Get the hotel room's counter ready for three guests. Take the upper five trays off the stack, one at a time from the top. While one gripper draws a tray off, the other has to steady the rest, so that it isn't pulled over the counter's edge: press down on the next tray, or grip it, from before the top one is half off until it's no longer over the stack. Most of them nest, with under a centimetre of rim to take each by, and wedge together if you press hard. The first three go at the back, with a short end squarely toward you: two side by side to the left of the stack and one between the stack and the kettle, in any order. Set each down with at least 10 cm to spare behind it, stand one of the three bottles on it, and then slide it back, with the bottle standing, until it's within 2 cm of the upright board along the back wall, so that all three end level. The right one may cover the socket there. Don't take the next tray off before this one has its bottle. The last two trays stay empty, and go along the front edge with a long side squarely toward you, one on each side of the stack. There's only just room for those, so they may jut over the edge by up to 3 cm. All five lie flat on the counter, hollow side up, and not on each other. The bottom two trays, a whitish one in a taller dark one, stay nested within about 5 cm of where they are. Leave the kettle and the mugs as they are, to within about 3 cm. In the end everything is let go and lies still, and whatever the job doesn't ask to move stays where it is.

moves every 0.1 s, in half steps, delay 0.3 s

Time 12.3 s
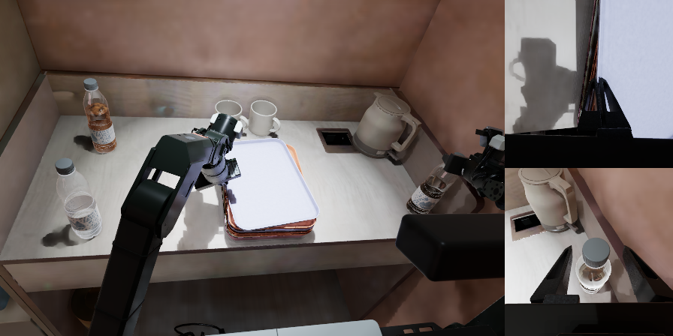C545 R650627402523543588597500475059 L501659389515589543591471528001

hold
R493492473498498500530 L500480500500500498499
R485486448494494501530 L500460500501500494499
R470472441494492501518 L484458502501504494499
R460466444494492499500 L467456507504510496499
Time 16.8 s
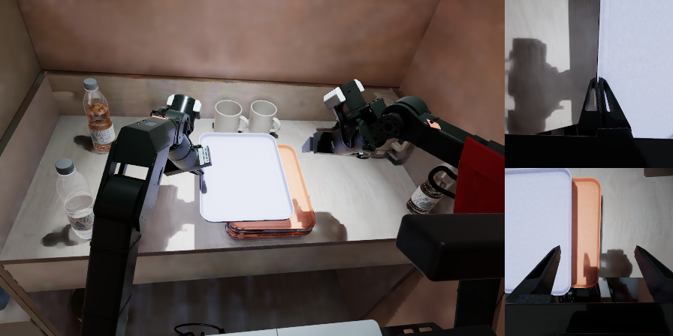C545 R555621389487580559599507513089 L486652390523589540594469513001

hold
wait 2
R503522506494498503460
R507546513487498507460
R514564518483500508460
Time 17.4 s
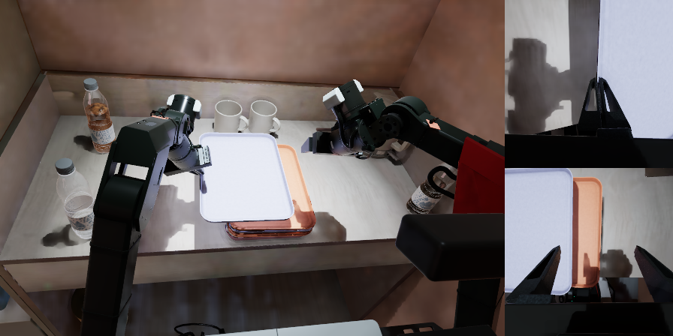C545 R554621389487580559599507513089 L486652390523589540594469513001

R520572520483502506462
R520572522483502506474
R520572520483500508489
R520572522483500508500
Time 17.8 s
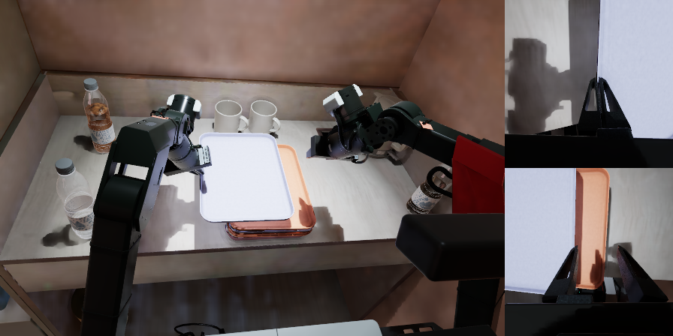C545 R554629391480583552598515514030 L486652390523589540594469513001

R520574520483502506500
R518574522483502506500
R516572520483500506500
R514552516490500503500
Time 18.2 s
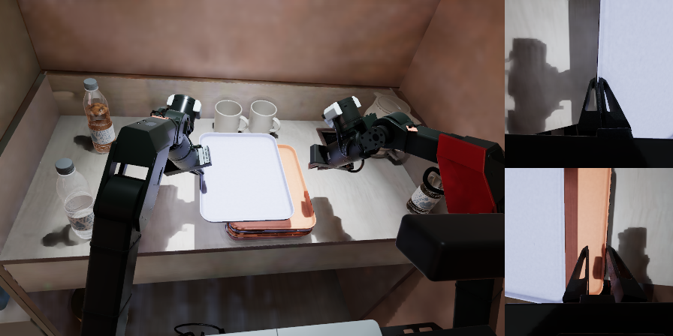C545 R556641394474586543596523513019 L486652390523589540594469513001

R511544513492502501500
R503540510494500501500
R501536512
R503536508496500500500
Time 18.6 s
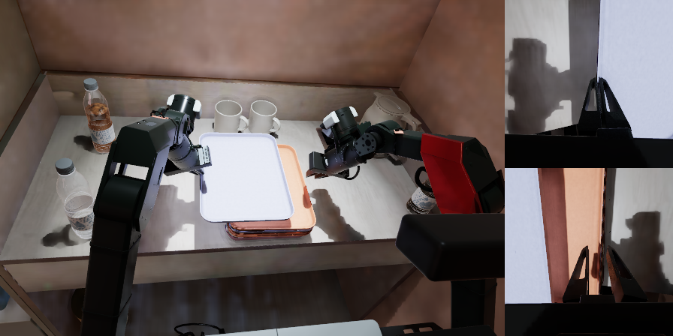C545 R557651397470589536596527511019 L486652390523589540594469513001

R501530508
R499524508
R499520506
R497520506
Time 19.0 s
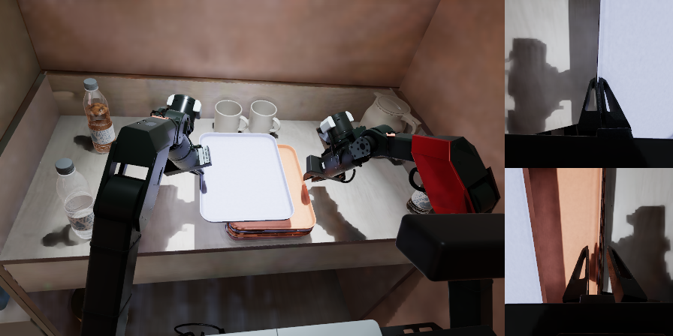C545 R557656398470589534595529510019 L486652390523589540594469513001

R498518504
R500516504
R500512502
R500508502498500500481
